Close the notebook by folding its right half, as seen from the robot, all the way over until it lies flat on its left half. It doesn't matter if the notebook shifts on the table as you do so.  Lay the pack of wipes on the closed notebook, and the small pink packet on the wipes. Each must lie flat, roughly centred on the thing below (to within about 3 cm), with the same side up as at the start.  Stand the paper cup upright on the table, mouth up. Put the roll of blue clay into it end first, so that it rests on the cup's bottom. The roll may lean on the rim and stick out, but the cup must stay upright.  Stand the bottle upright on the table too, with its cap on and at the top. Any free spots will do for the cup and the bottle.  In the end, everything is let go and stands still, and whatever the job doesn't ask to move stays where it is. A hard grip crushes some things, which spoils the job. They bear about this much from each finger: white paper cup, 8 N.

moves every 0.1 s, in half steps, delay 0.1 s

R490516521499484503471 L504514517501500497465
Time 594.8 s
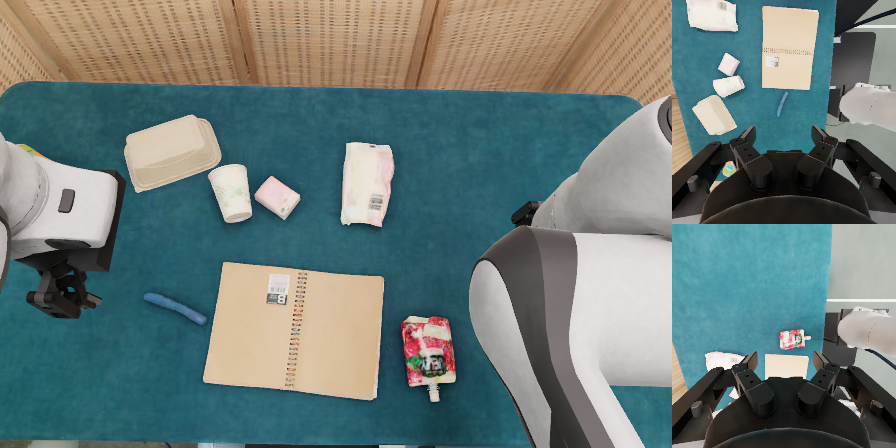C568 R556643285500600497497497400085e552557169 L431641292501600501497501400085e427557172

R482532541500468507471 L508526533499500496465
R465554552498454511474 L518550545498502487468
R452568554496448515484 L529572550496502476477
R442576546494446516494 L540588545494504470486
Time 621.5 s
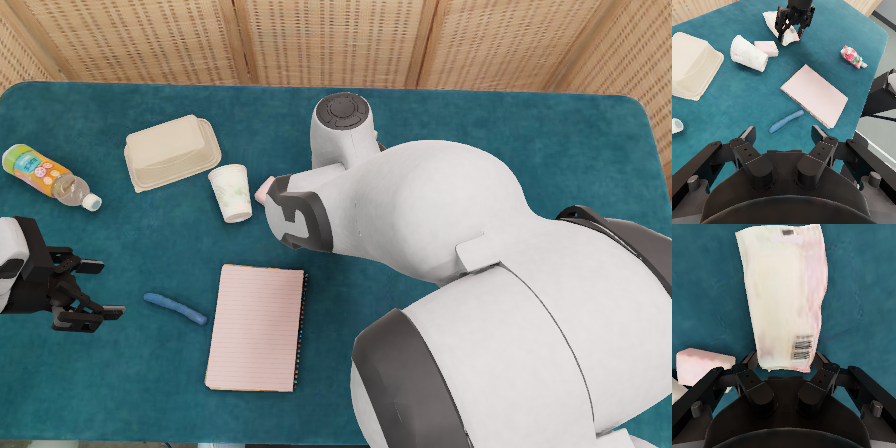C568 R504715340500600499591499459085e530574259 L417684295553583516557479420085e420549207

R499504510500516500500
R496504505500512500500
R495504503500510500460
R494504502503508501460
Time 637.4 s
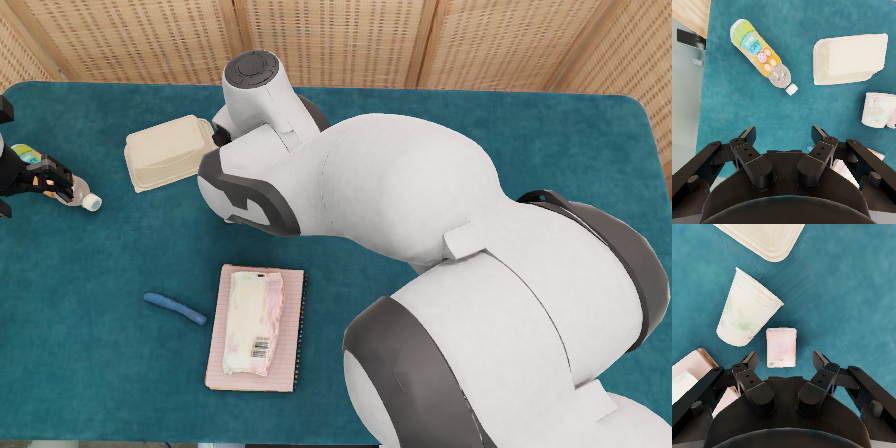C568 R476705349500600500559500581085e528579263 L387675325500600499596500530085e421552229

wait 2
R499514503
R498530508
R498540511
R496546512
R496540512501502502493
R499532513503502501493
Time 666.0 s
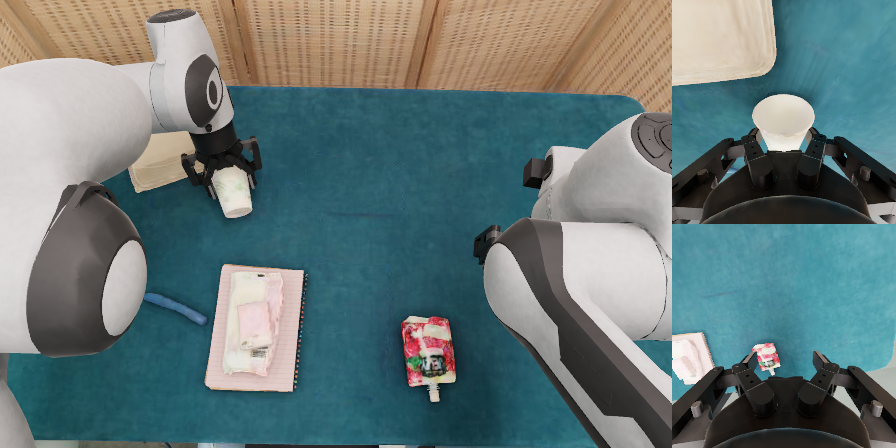C568 R565662297500600500598500481084e561551188 L454709349512592464596499529064e439581273

L497506509497504499500
L496506508497504499500
L496486505502510496500
L495468503507514493500
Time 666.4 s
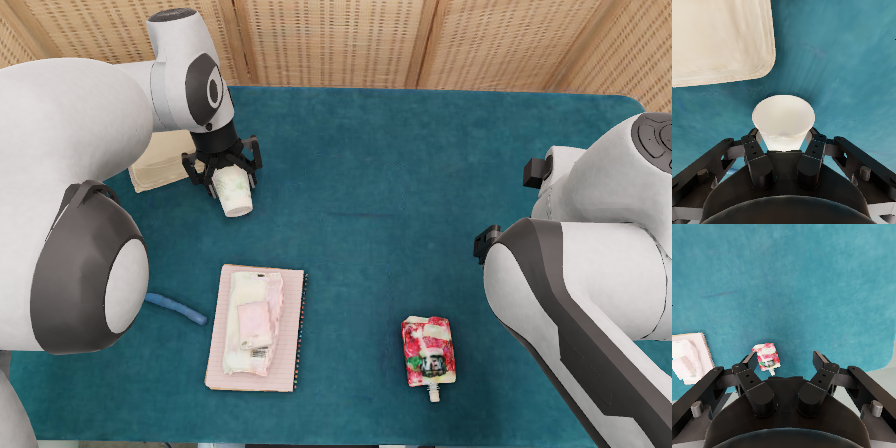C568 R565662297500600500598500481084e561551188 L454709349512592464596499529064e439582274

L492460503517524486500
L493452500526532481500
L492448488530538477500
L493448478532540476500
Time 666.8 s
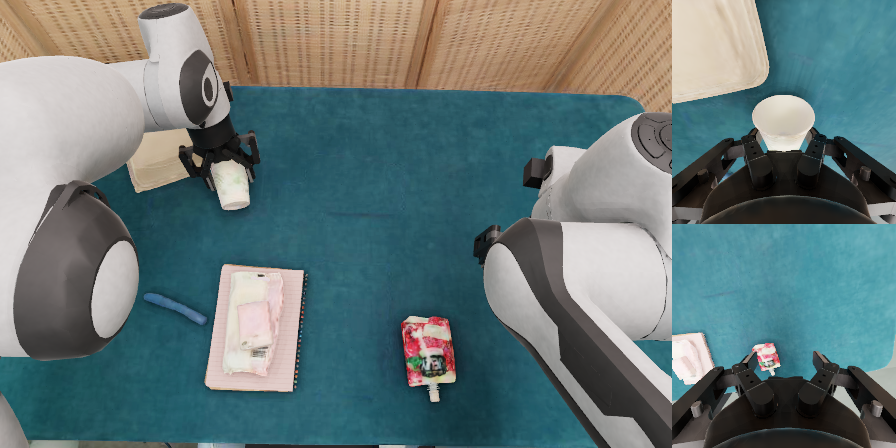C568 R565662297500600500598500481084e561551188 L453706352514594470598492519064e437579272

L492450469534540475500
L491452465534540475500
L489456462534540475500
L489458462535542477500
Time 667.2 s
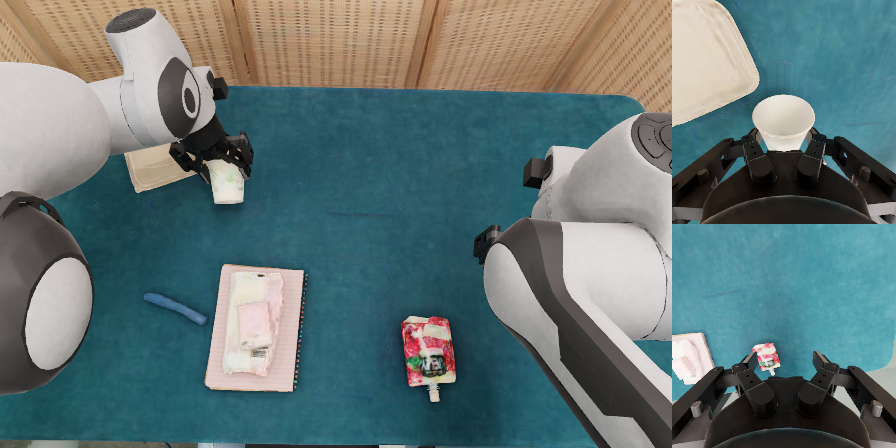C568 R565662297500600500598500481084e561551188 L453701352522596483598478499064e433572265

L486460461535542477500
L486462461536542478500
L485464460536542478500
L484468458536542478500
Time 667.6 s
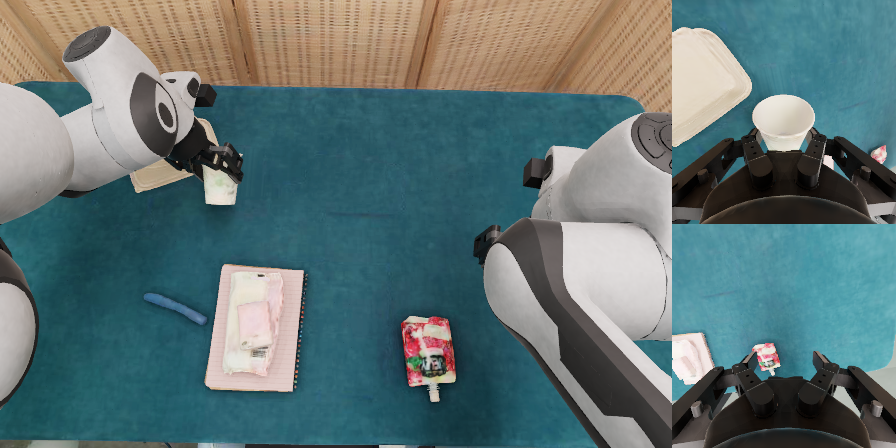C568 R565662297500600500598500481084e561551188 L451697349532595495592468477064e429566259

L483472456536542478500
L481474457539542479500
L482478459539542479500
L482480459539542479500
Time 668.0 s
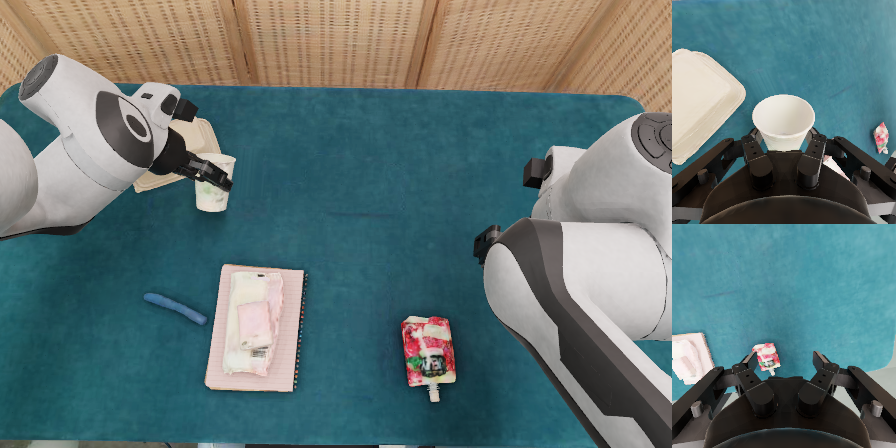C568 R565662297500600500598500481084e561551188 L448695346544590505581463455064e425562254

L485484460537542480500
L485486460537542480500
L489488459537542480500
L492488460538544477500
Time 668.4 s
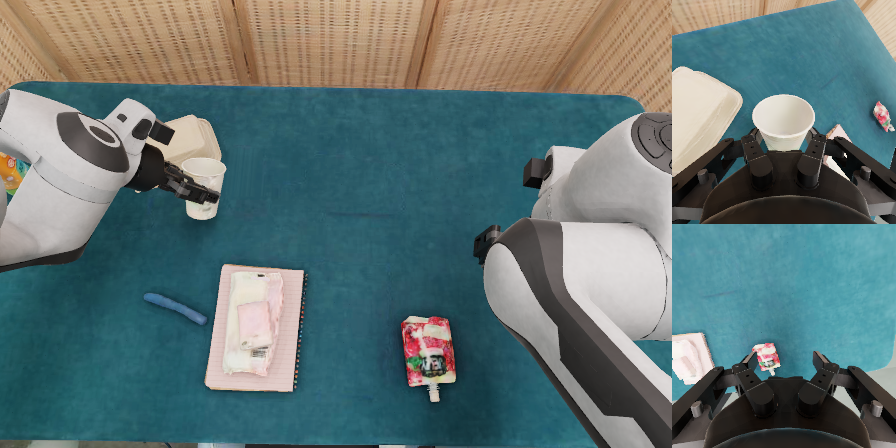C568 R565662297500600500598500481084e561551188 L444694342554583512568465435064e421561251

L493488461537544476500
L494490463538544474500
L494494466538544474500
L496502469537544473500
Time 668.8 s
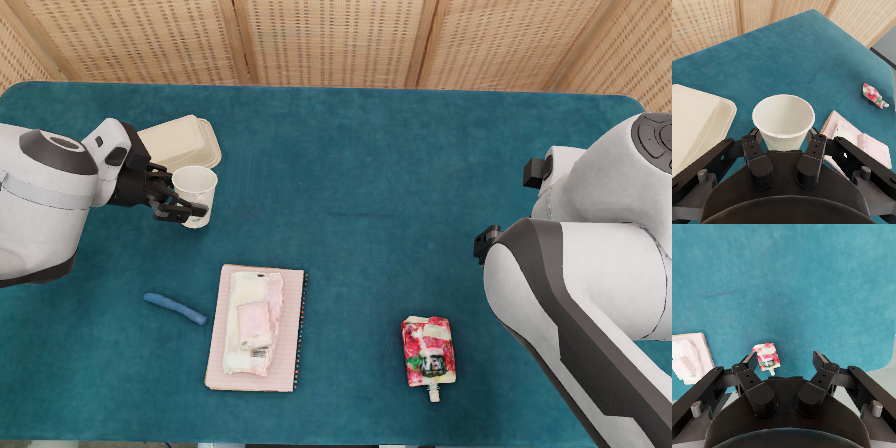C568 R565662297500600500598500481084e561551188 L441694337565575515551472419064e417561250

L498510472537542473500
L501514476539542472500
L501518483539542472500
L501518490538542470500
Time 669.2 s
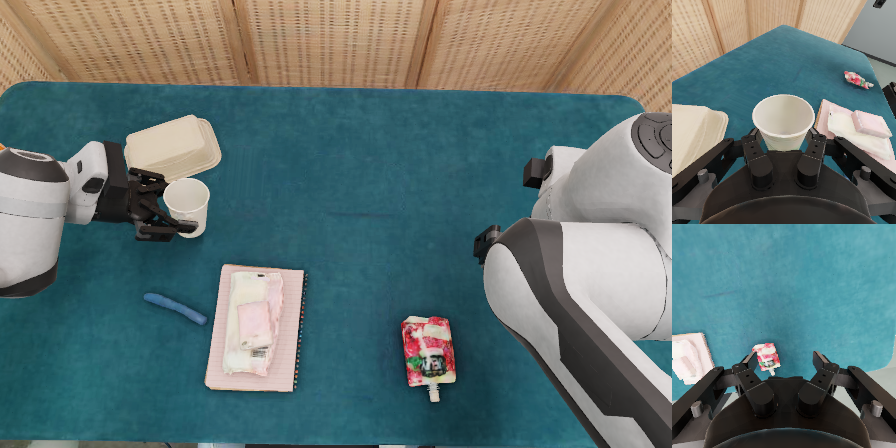C568 R565662297500600500598500481084e561551188 L439696332575565513531482407064e411563252

L503522498534538472500
L503526501529534476500
L503524501524528482500
L504522499516522487500
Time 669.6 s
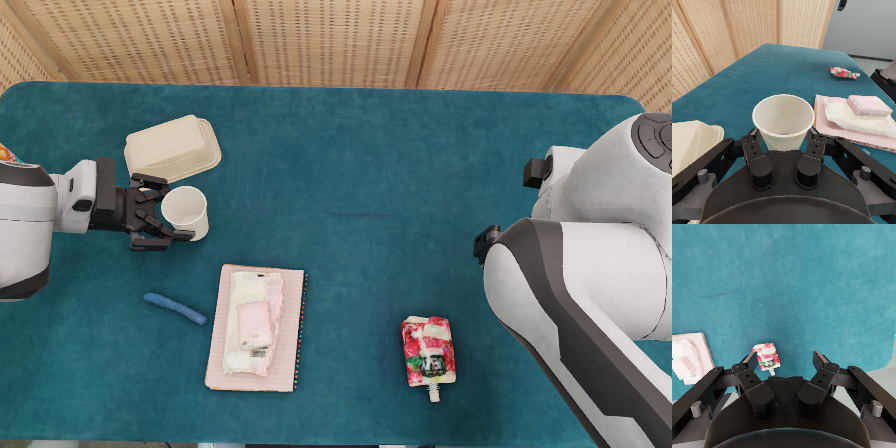C568 R565662297500600500598500481084e561551188 L439699331584554511517495402064e405568256

L503518498509516492500
L503510498506514494500
L502508496506512494500
L502506496505512497500
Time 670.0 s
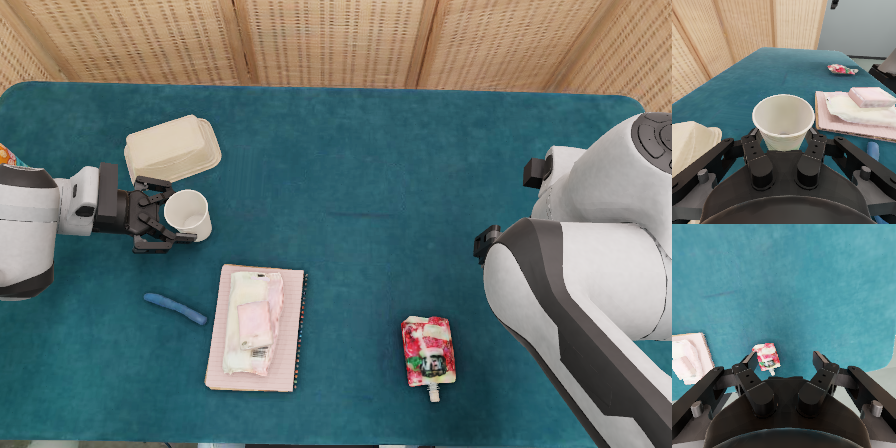C568 R565662297500600500598500481084e561551188 L439703332585551510513498401064e402572259

L501508494505512497500
L501508494505510497500
L501506494505510497500
L501504494503510498500
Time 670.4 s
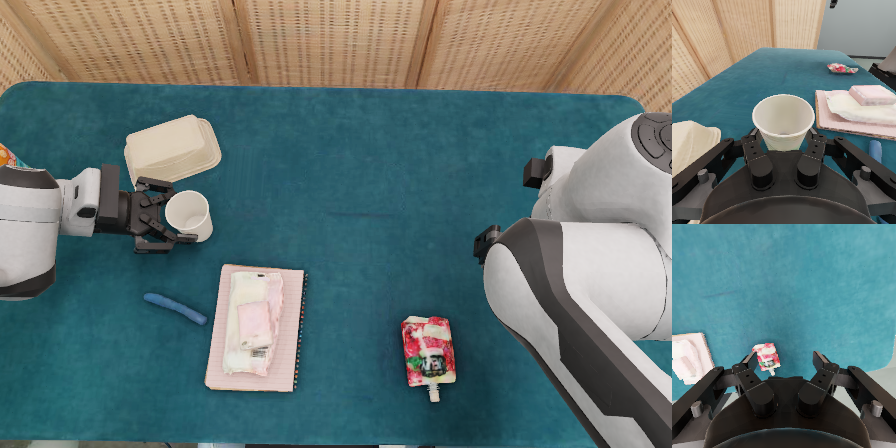C568 R565662297500600500598500481084e561551188 L439704332586551510513498401064e402573260

L499502496503510498500
L499502496503510498500
L499502496503510498500
L499502496503510498500
L499502496503510498500
L499502496503510498500
L501500494502508496500
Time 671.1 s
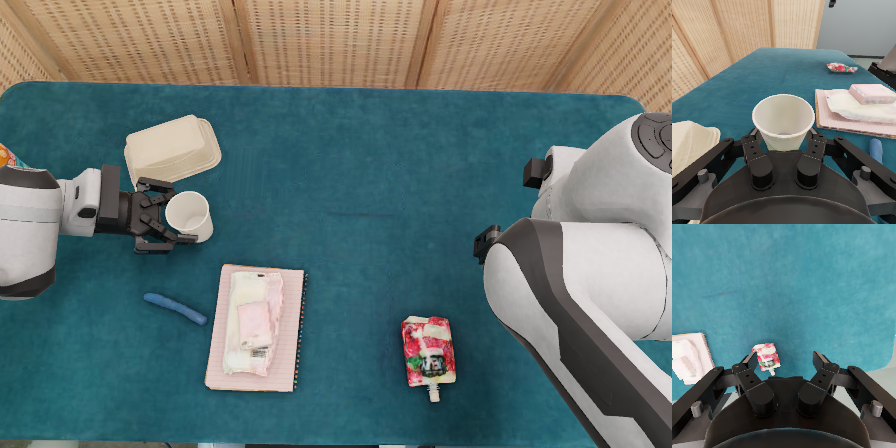C568 R565662297500600500598500481084e561551188 L439704332586551509511499401064e401573260

L501500494502506496500
L499500496
L499500496
L502500496
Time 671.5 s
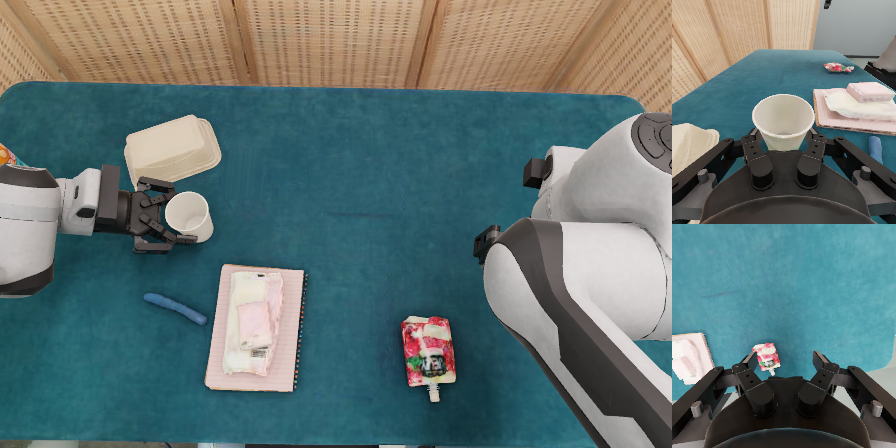C568 R565662297500600500598500481084e561551188 L439704331586550508509500400064e401574261

L502500496
L502500496
L501500494
L501500494
L501500497
L501500497
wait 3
L499496498
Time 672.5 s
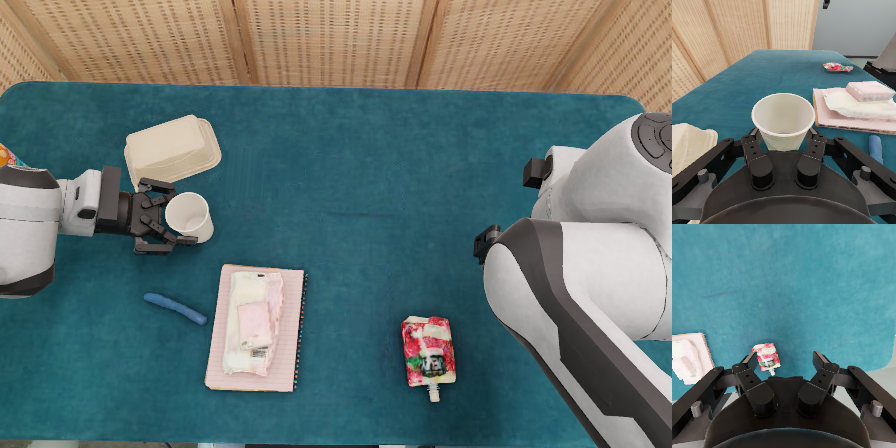C568 R565662297500600500598500481084e561551188 L439705331587549507508500400064e401574261

L499496498
L499496498
L499496498500500500521
L500496500500500500521
L500496500500500500518
L500496500500500500510
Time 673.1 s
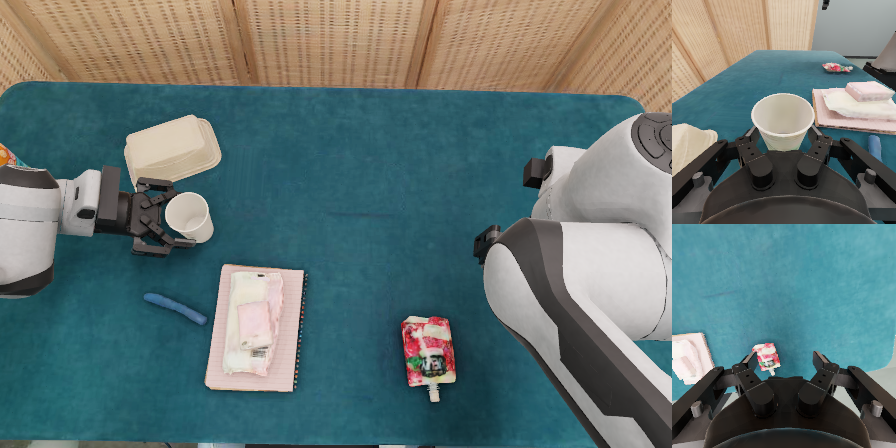C568 R565662297500600500598500481084e561551188 L439705331587549507508500400079e401574261

hold
hold
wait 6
L468472488499502503500
L437448477
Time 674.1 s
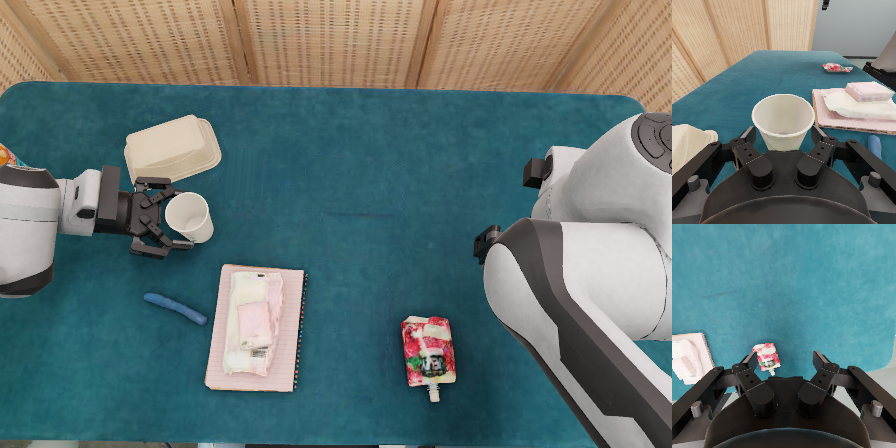C568 R565662297500600500598500481084e561551188 L439704331587549507508500400085e401574261

L422438458501510509500
L423438443500516514500
L436446430499522517500
L466464441497518514500
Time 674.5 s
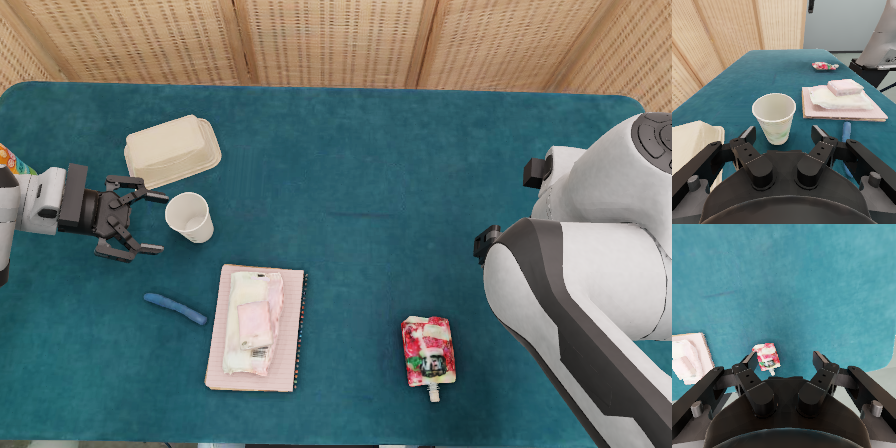C568 R565662297500600500598500481084e561551188 L428697326585552502501502400085e401570256

L483482432498518516460
L492498419498520516460
L492506402499524517462
L495506421500520514471
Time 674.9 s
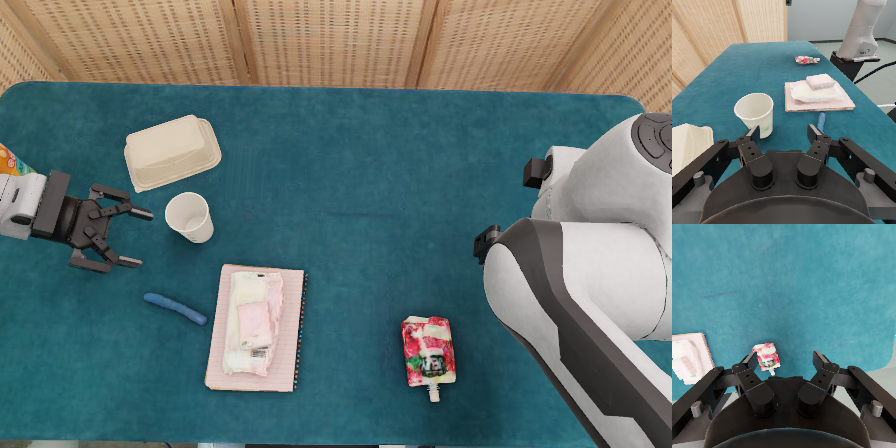C568 R565662297500600500598500481084e561551188 L423694316581558492489501401069e403565251

L498522425504520517480
L503538428505522518489
L503552428506524520500
L506550441505520518500
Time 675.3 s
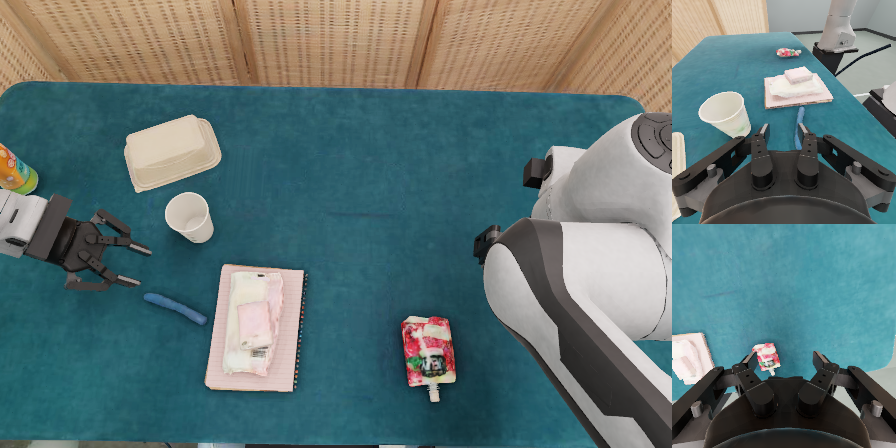C568 R565662297500600500598500481084e561551188 L421696305576563483478500403044e405563248

L506552458506516516500
L504550473504512514500
L502550484505510511500
L502548489504508509500
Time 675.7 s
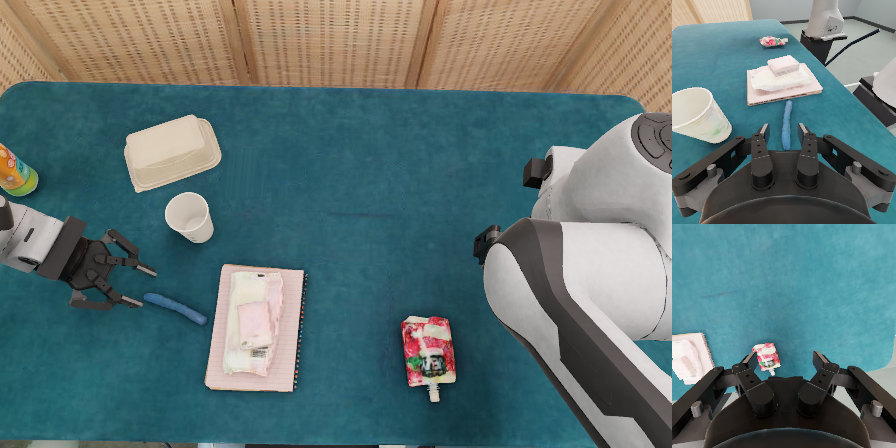C568 R565662297500600500598500481084e561551188 L422702299571567477470499405044e406563248

L502544492504506509500
L501542494504504507500
L501540497503502505500
L500536500
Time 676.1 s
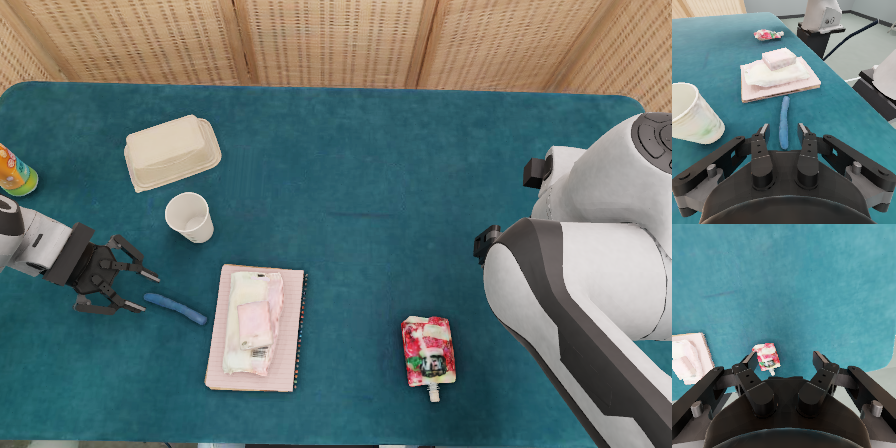C568 R565662297500600500598500481084e561551188 L422705298569569476467499406044e406563250

L500536500
L501534502
L501534504
L501534504
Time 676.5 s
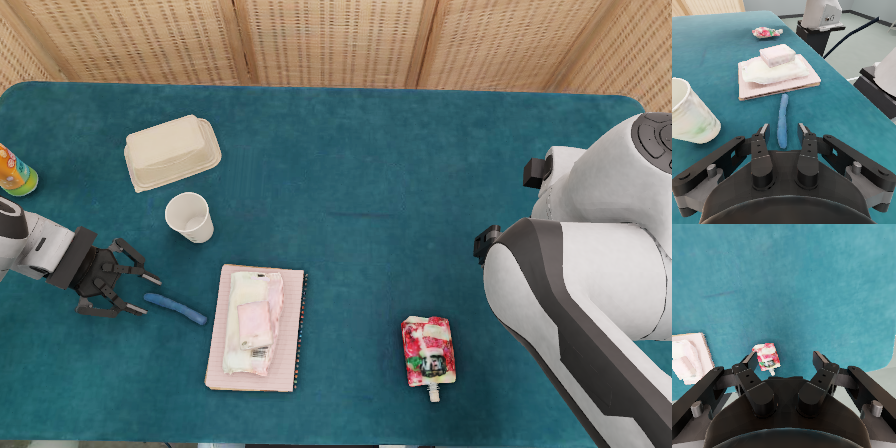C568 R565662297500600500598500481084e561551188 L422708297569569475467499406044e405564251

L502530506
L502526506
L501522509
L501520509
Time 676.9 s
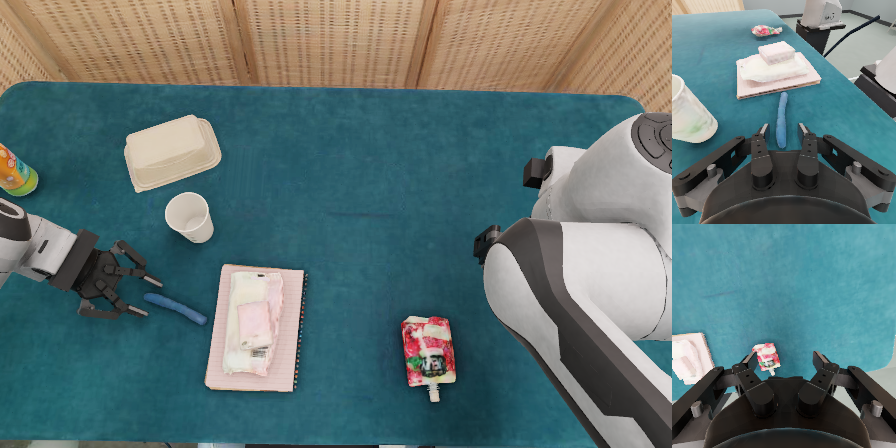C568 R565662297500600500598500481084e561551188 L422709296568569475467499406044e404565252

L501520509
L501520509
L501520509
L501520509
L502518506
L503512505
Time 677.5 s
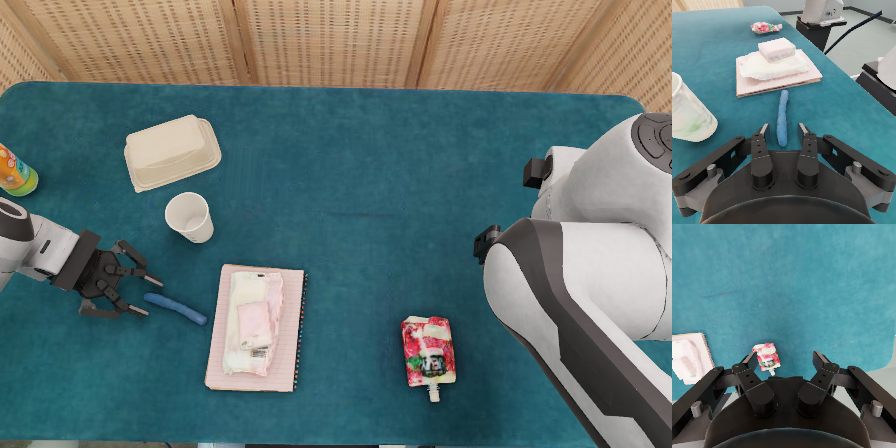C568 R565662297500600500598500481084e561551188 L422710297567570475466499406044e404566252

L501506504
L501502504
L499498506
L500496507
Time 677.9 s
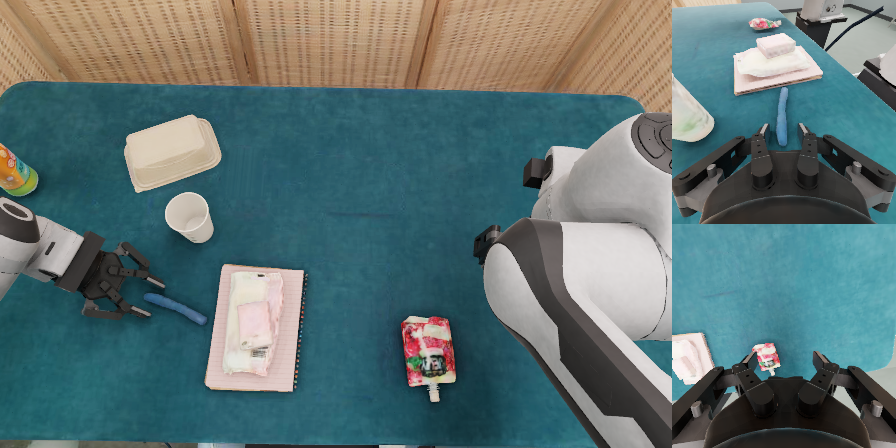C568 R565662297500600500598500481084e561551188 L422712297567570475466499406044e404566253

L502496506
L502496506
L502496506
L502496506
L502496506
L502496506
L501496504
L501498502
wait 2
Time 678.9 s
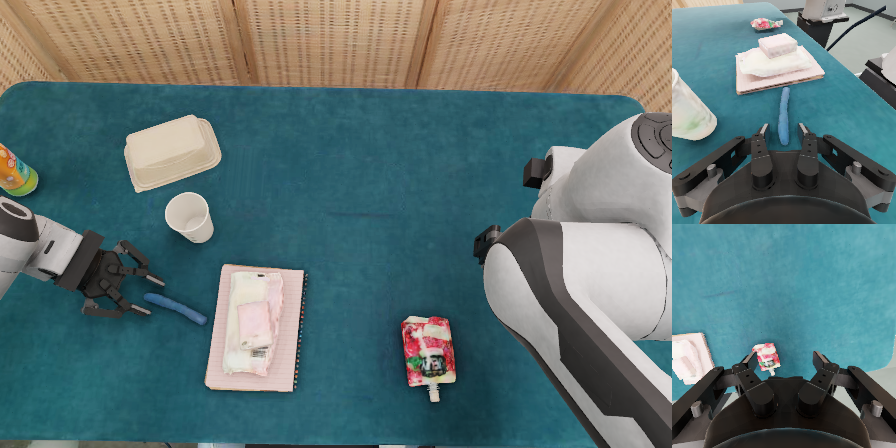C568 R565662297500600500598500481084e561551188 L422712298567570476467500406044e404566253

hold
L502498499500500500460
L502498499500500500460
L502498499500500500460
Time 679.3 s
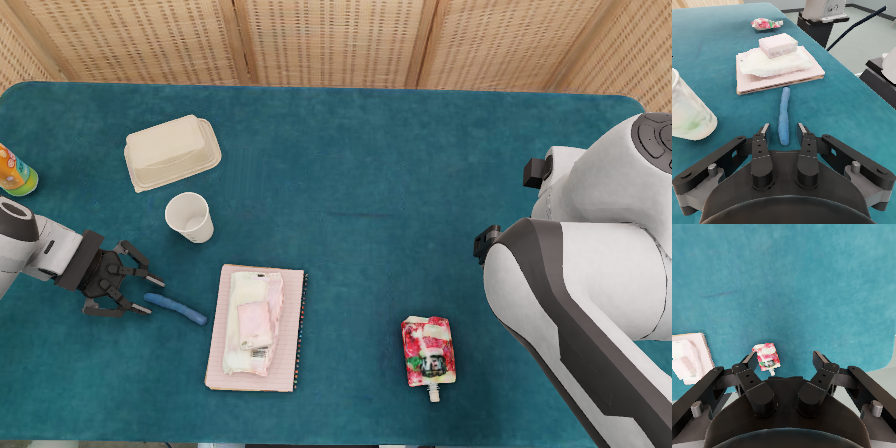C568 R565662297500600500598500481084e561551188 L422712298567570476467500406037e404566253

L502498499500500500468
L502498499500500500477
L502498499500500500486
L502498499500500500490
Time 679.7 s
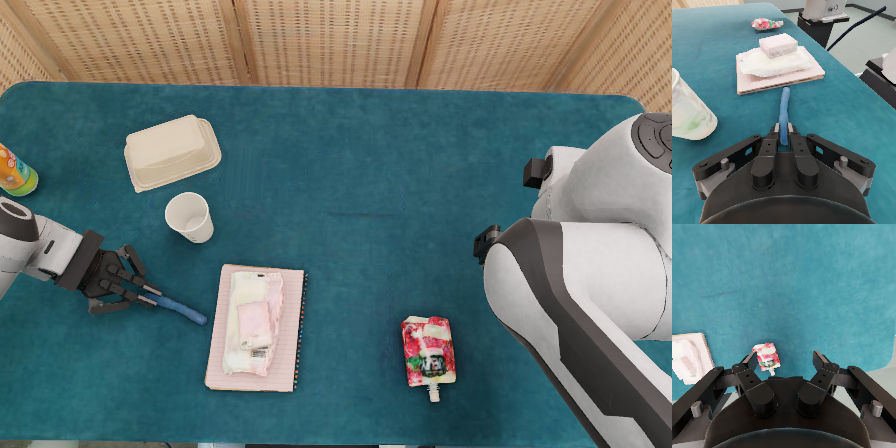C568 R565662297500600500598500481084e561551188 L422712298567570476467500406010e405566253

L502498499500500500490
L501498497500500500490
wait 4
L500466500
L500434500499500503490
L501412502499494517490
L502400499501486533490
L504396495498482544490
